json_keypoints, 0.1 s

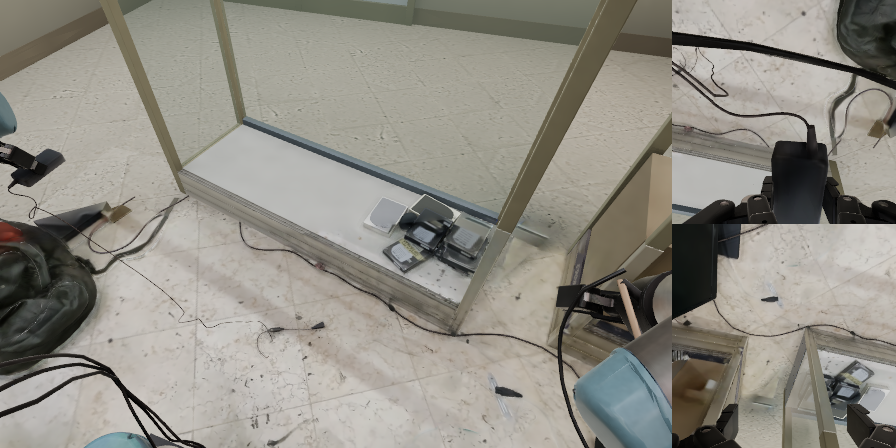R 368 -335 629, 49 -3 -87, 0 100 -3, 88. L 388 713 587, 46 -6 -89, 2 100 -6, 42. Camera 18 -74 1088, 63 21 -75, 32 -95 0
{"right": {"points": [309.3, -332.0, 733.6, 368.5, -388.7, 630.8, 368.4, -281.2, 627.7]}, "left": {"points": [332.6, 719.9, 692.9, 388.4, 743.6, 584.8, 387.4, 681.8, 588.5]}}

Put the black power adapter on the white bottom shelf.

{"left": {"points": [458.9, 740.6, 655.9, 513.0, 743.5, 548.3, 512.4, 721.9, 549.5]}}
